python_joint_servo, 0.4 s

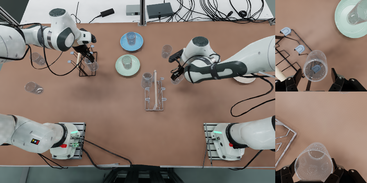R joints 12 8 24 -141 -4 148 5, 384 -240 98, -3 3 -100, 55 -83 -4, 80. L joints -19 3 4 -132 -1 134 24, 493 384 178, 0 -2 -100, -62 -78 2, 75. Camera -10 29 936, 32 2 -95, 0 -100 -2
right.servo_j([0.201, 0.134, 0.418, -2.454, -0.061, 2.587, 0.080])
right.gripper.move(0.080)
left.servo_j([-0.325, 0.055, 0.064, -2.307, -0.025, 2.344, 0.411])
left.gripper.move(0.075)

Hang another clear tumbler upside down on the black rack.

right.servo_j([0.151, -0.069, 0.399, -2.390, 0.426, 2.331, -0.184])
right.gripper.move(0.040)
left.servo_j([-0.244, 0.058, 0.094, -2.067, -0.332, 1.925, 0.606])
left.gripper.move(0.089)
